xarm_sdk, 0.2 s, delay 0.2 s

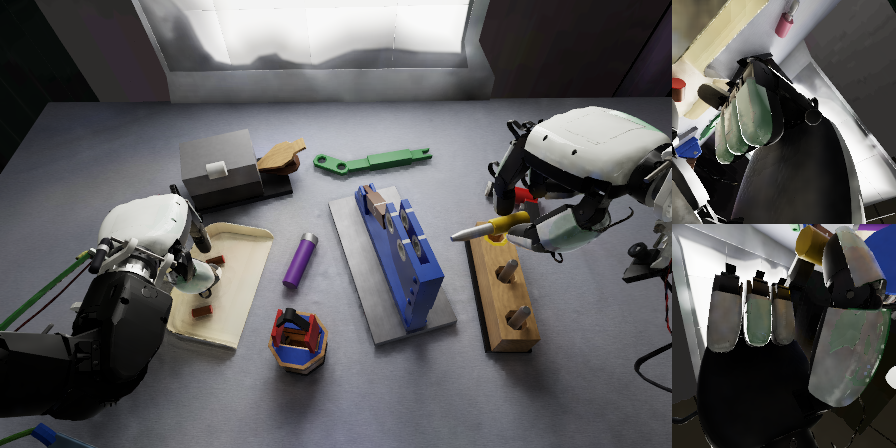R 414 -147 135, -9 79 -60, -97 -21 -13, 14, tips 47 91 67, 47 52 70, 23 73 8, 36 71 -7, 49 71 -22. L 448 221 21, 35 -55 -76, 92 33 19, 19, tips 28 -96 75, 28 -49 77, 18 -73 13, 35 -70 1, 50 -70 -13. Camera 166 30 500, 57 2 -82, -2 -100 -4
right.set_servo_cartesian([413.6, -147.2, 135.2, -167.4, 52.0, -68.0])
right.set_gripper_position(125)
right.move_thumb(47.4, 91.2, 67.2)
right.move_index(47.2, 51.5, 70.3)
right.move_middle(23.2, 72.7, 8.4)
right.move_ring(36.3, 71.4, -7.3)
right.move_little(49.0, 71.2, -21.7)
left.set_servo_cartesian([448.2, 221.1, 20.7, 165.9, 38.7, 100.7])
left.set_gripper_position(173)
left.move_thumb(28.3, -95.9, 74.6)
left.move_index(27.7, -48.6, 77.0)
left.move_middle(17.8, -73.2, 12.6)
left.move_ring(34.7, -70.1, 1.2)
left.move_little(50.4, -70.4, -13.2)

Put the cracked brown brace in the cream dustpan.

right.set_servo_cartesian([413.7, -147.4, 135.0, -167.4, 52.0, -68.0])
right.set_gripper_position(0)
right.move_thumb(47.5, 91.7, 67.3)
right.move_index(47.2, 51.3, 70.4)
left.set_servo_cartesian([451.7, 217.0, 58.5, 164.0, 38.4, 95.2])
left.set_gripper_position(310)
left.move_thumb(27.9, -98.8, 75.4)
left.move_index(27.7, -45.8, 78.1)
